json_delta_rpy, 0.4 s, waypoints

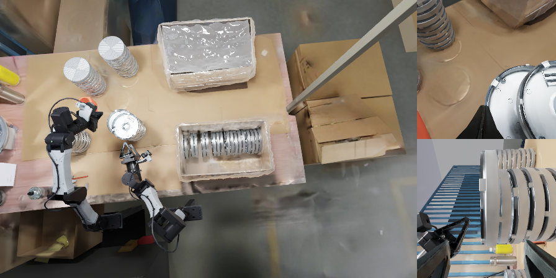R 385 -10 237, 98 18 -2, -1 -2 -100, 68. L 545 100 290, 59 -48 -66, -62 -79 2, 0. Camera 191 -389 1317, 17 -2 -98, -10 -100 0

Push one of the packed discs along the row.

{"right": {"position": {"x": 30.8, "y": -4.1, "z": -1.2}, "rotation": {"roll": 0.4, "pitch": 0.1, "yaw": -0.2}, "grip": 0.58}, "left": {"position": {"x": -0.7, "y": 2.8, "z": 4.9}, "rotation": {"roll": 0.2, "pitch": -0.5, "yaw": 1.2}}}
